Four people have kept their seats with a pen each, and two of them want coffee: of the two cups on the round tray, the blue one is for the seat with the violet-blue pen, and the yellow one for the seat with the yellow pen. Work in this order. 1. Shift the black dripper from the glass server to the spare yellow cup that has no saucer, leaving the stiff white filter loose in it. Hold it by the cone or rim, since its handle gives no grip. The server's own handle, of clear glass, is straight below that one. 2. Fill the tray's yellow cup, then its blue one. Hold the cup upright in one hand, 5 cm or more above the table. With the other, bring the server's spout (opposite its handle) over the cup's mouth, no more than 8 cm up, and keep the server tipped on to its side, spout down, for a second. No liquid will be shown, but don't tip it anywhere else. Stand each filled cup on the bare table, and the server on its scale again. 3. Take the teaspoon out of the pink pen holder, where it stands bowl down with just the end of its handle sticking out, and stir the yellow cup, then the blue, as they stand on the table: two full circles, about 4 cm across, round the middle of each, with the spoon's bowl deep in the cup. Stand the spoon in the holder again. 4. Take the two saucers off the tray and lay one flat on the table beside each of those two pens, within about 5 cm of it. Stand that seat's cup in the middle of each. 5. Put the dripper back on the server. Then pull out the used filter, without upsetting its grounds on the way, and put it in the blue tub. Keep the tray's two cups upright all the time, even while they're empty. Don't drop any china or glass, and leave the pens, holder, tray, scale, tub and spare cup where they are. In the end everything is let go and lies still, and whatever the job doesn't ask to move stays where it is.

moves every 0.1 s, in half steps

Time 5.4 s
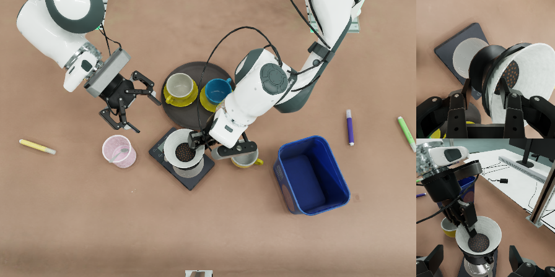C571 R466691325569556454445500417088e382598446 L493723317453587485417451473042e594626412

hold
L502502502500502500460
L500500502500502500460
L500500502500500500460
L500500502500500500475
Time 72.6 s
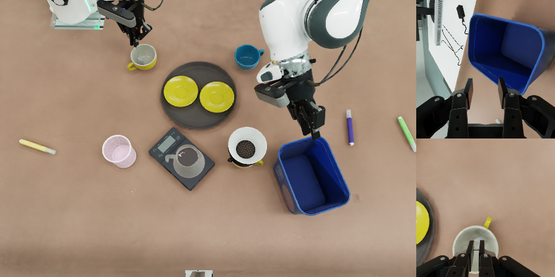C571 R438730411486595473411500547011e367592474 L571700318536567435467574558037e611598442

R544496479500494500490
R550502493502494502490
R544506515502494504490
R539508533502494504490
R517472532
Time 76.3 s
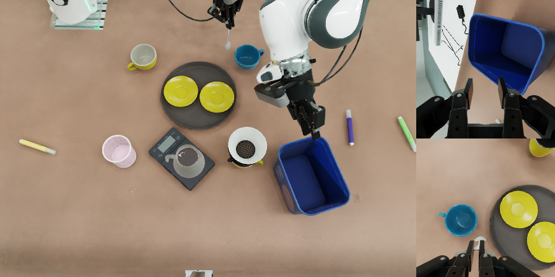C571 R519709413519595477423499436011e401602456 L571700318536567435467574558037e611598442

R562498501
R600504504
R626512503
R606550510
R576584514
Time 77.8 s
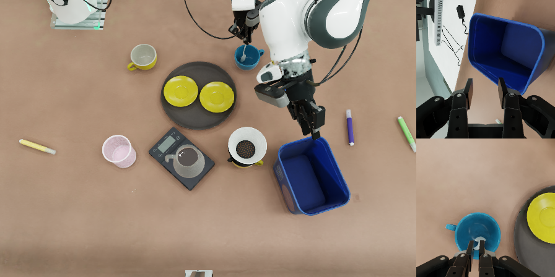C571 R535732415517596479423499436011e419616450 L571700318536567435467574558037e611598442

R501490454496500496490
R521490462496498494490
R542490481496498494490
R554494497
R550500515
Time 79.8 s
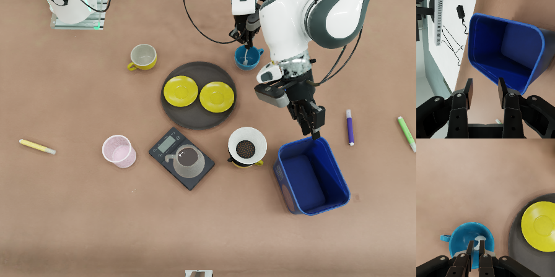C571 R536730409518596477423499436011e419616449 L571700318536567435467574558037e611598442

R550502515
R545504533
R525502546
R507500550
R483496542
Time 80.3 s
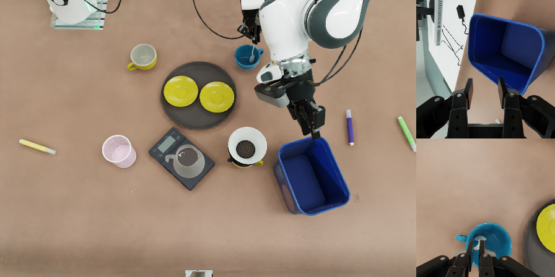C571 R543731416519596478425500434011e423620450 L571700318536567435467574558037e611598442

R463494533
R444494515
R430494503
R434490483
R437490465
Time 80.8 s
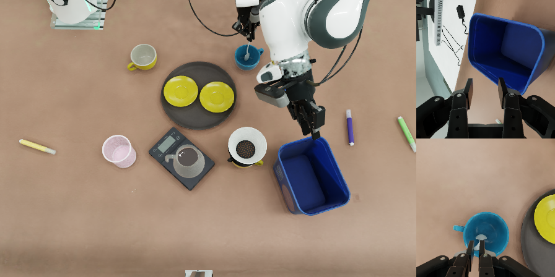C571 R538732418518596478424499435011e421617451 L571700318536567435467574558037e611598442

R457490451
R475490446
R493448470
R508408494
R502362500498500496490
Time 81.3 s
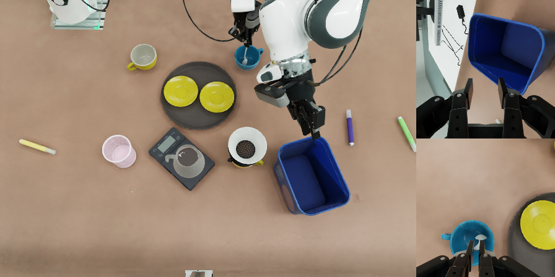C571 R535729410518596477423499436011e418615449 L571700318536567435467574558037e611598442

R486332500500504498490
R431352457500510500490
R382386416500516500490
R366430405500518500490
R366462411500516500490
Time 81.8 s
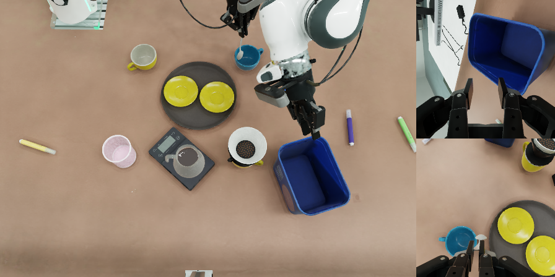C571 R525703399517595475418499442011e407606452 L571700318536567435467574558037e611598442

R401486452500510500490
R440494487
R470498511
R484498514
R488496512
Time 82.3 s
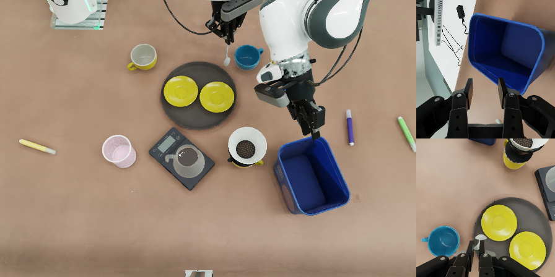C571 R517703394514596475416498445011e401603452 L571700318536567435467574558037e611598442

R488496510
R486494508
R488494506
R490496502
R496498498
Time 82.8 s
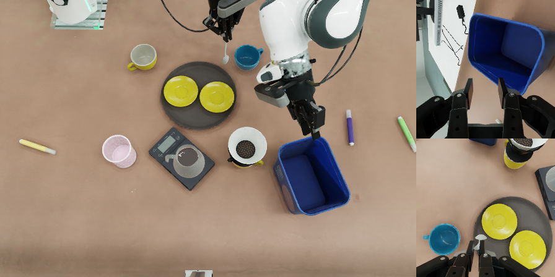C571 R515702396516595475417499444011e399601453 L571700318536567435467574558037e611598442

hold
R504504496
R504504498
R506504500
R506504500
R506504500
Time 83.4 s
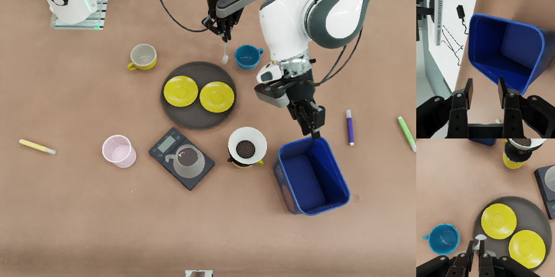C571 R515701396516595475417500445011e398601453 L571700318536567435467574558037e611598442

R506504498
R504504498
R504504498
R506502498
R504502498
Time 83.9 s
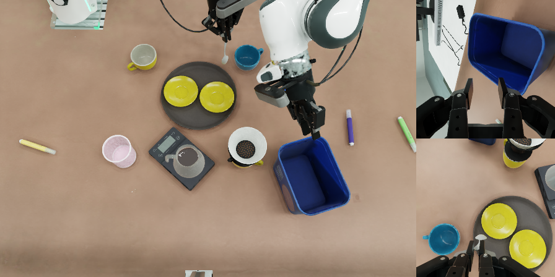C571 R515702396516595475416500445011e399601453 L571700318536567435467574558037e611598442

R504500498
R504498496
R504496496
R504496496
R504498498
hold
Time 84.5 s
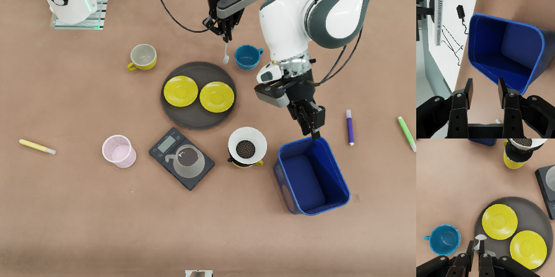C571 R516702395517595475416500445011e399601453 L571700318536567435467574558037e611598442

hold
hold
hold
hold
hold
R472498479500506500490 L500500500500500500488
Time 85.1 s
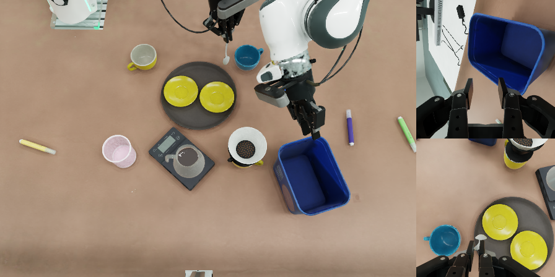C571 R516702395517595475416500445011e399602453 L571700318536567435467574558037e611598442

R443496455500512500490 L500500500500500500488
R404494422500520500490 L500500500500500500488
R370492403500524500490
R346490397500528500490 L482512524500504500500
R338486401502528498490 L465524547500508500500
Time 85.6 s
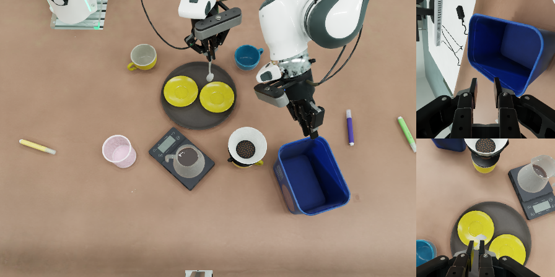C571 R500702377511595472409498458011e395600451 L569701318535567435468574559026e611598442

R338484407502528498490 L440542583500514498500
R342484411502526496490 L422554610498518500500
R346486413500524496490 L415558626494520500500
R348490413500524496490 L415558630494522500500
R350492413502524496490 L417556628494522500500
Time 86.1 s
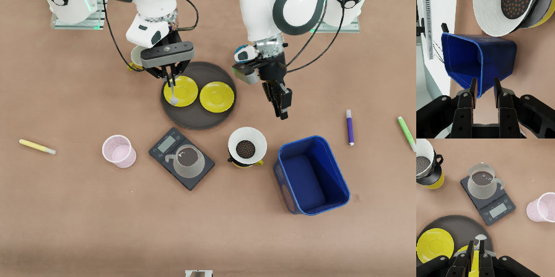C571 R475700357505595470403498476011e387598451 L555712336528568433475573564026e609598445

R352492411502524496490 L420554624494522500500
R356490411502524496490 L422552620494522500500
R358490409500522496490 L420554618492522500500
R360488409500522496490 L418556618492520500500
R364486407500524494490 L416560616492520500500
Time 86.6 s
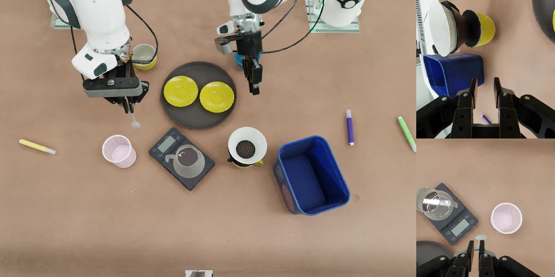C571 R444700335499595470400498497011e382597447 L536723364516568429485573567026e604598449

R382508414500526494490 L412566614494520500500
R400532422500526496490 L410572612494520500500
R443574447502526496490 L408574610494520500500
R477606466504528496490 L406576608494520500500
R499616472520524494490 L406578598494518500500
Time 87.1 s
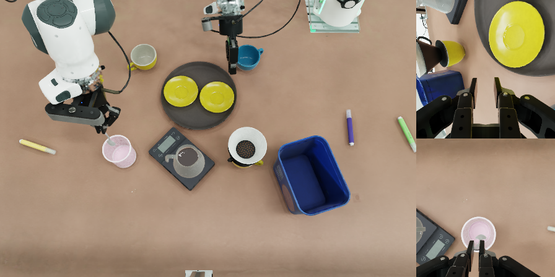C571 R428708324494596472401498515011e382601440 L520735388505568427496573568026e595602449

R503612468532520491490 L406578588494518502500
R497596450550514487490 L427590545494512502500
R487582438564508485490 L448600507494506502500
R489572432568504481490 L470594481
R493570426568502479490 L481584468
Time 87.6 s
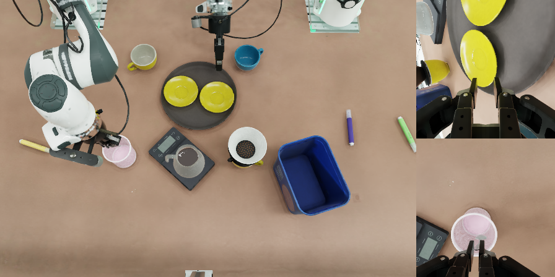C571 R425725320498600502403498525011e387613423 L511747398500568426501574568026e584609446

R503562436554500481490 L485564470
R511554448542498483490 L488546476
R517544464526496487490 L486534484496500504500
R520534476516496490490 L488530488496500504500
R520524488508496492490 L488524490496500504500
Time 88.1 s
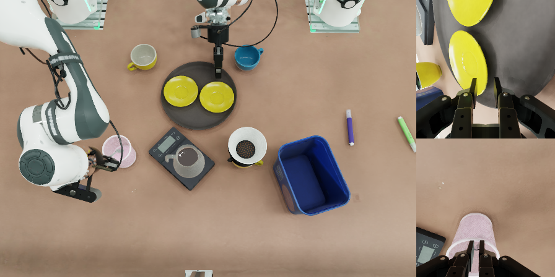C571 R424737312505596528404497527011e388638402 L510756395501568427502573568026e579614441

R516516496504496492490 L490518490494500504500
R512504500504496492490 L490516490494500506500
R510500502504496492490 L490512492494500506500
R510500502504496492490 L490512492494500504500
R508500502502496492490 L492512492
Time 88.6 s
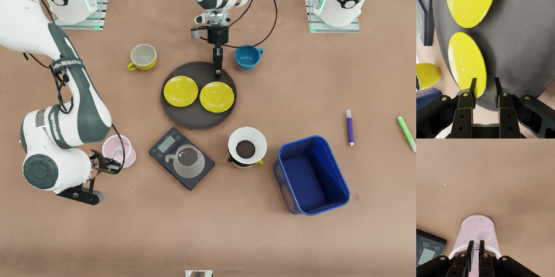C571 R424738311505596529404497526011e388641401 L510757394500567426501574567026e578615441

R508500504502496492490 L494512494
R508500504502496492490 L494510496
R504500502502498494490 L496506498
hold
hold
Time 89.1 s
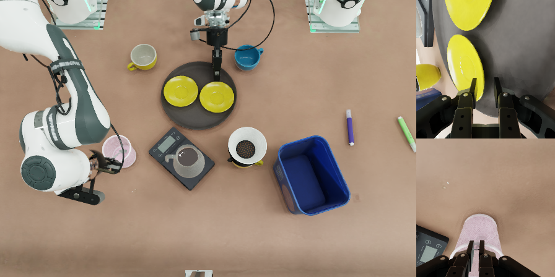C571 R425739311508595530403500525011e388641401 L509759394500566425500575566025e577617440

hold
hold
hold
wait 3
R500498500500500502519 L502500496
R500498500500500502519 L502500490
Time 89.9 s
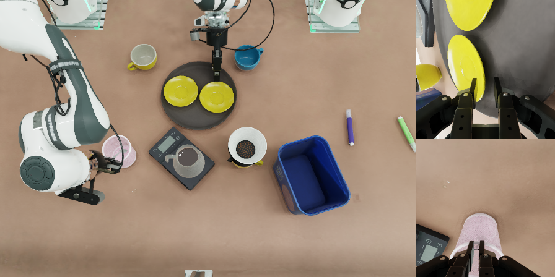C571 R425738311508595530403500525015e388641401 L509758393500566425500575566025e577617440

R500468502500500502519 L502502484
R502438506500500502510 L500502480
R500410522494490512500 L500502478
R499390540488482524500 L498502478
R491404568479464544500 L498504484
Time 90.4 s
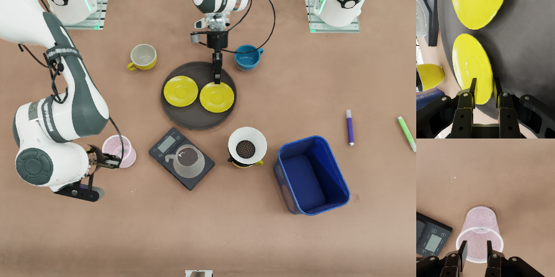C571 R426727312502596528402497519030e389637404 L509758389500565424500576565025e577617440

R486428592471452563500 L498506490
R482454612467444571500 L498508496506502500500
R478470620465440573500 L498508496506502500500
R471484629463438569500 L498506498
R463490635463434563500 L498506498
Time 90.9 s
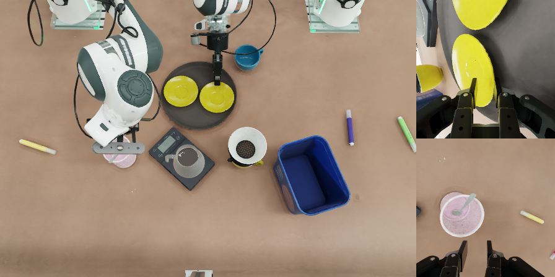C571 R428718328454589502412455487030e399619423 L509758388500566425499575566025e577617439

R459504649465428555500
R457512663469424547500 L498502504
R459524673475422535500 L498500504
R462532679480422524500 L498498504
R465530655488434514500
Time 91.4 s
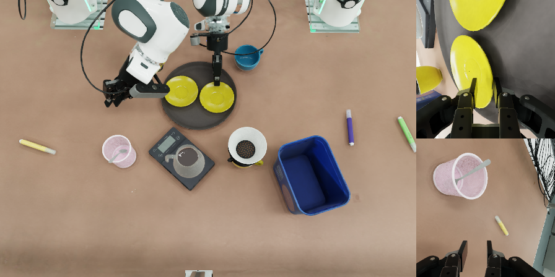C571 R425722354438568462443427463030e398604443 L509759389499567425500575567025e577617439

R469524629492446508500
R474512581494466500500
R481504544496480496500
R486500520496488494500
R492498510496490494500
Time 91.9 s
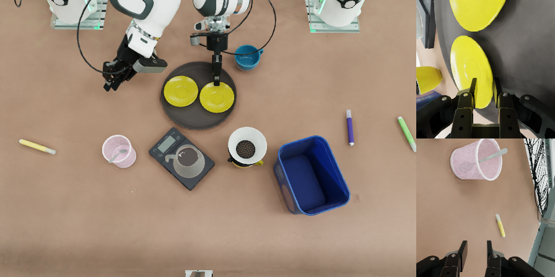C571 R423724366442565452452424456030e392599451 L509759389499567425500575567025e577617438

R494500510498492494500
R492502510498492494500
R490502512498494494500
R488500512
R488500508
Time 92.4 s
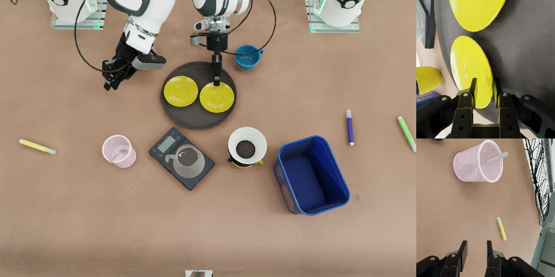C571 R422724367445566449452425455030e389598453 L509759389499567426500574567025e577617438

R494500504
hold
R502502496
R504502496
R504502496
R504502496
R504502496
R504502496
R504502496
R504502496
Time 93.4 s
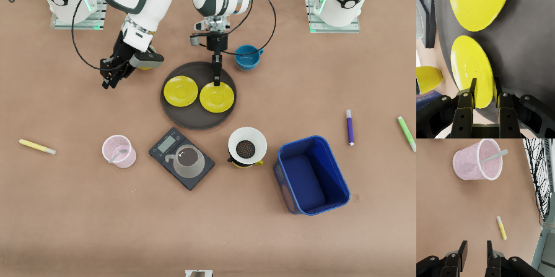C571 R421724368446567449451425455030e388597454 L509759388499567425500575567025e577617438

R504502496 L502500502500500500474
R504504496 L502500502500500500474
R502504496 L502500502500498500475
R502504498 L502500500500498500491
L502500500500498500493
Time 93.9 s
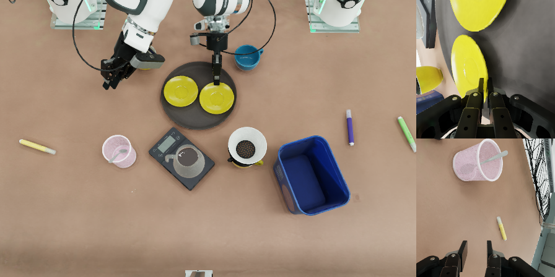C571 R422724367446566449451425455030e389597453 L509759389499566425500575566007e577617438

L502500500500498500493
L502500500500498500493
hold
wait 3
L502482500488498500493
L502464500476500500493
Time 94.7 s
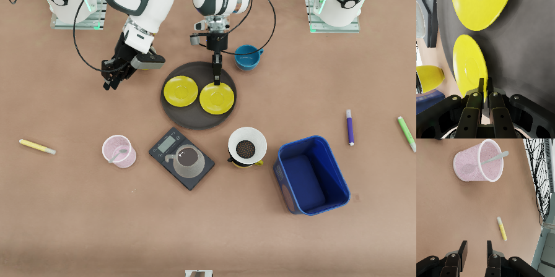C571 R422725367446566449452425455030e389598453 L509758388500566425501575566007e577617439

L500440502470500501493
L496424506470502503494
L498396506480502504495
L504370504488502504500
R524506518500496502500 L546366491492496504500
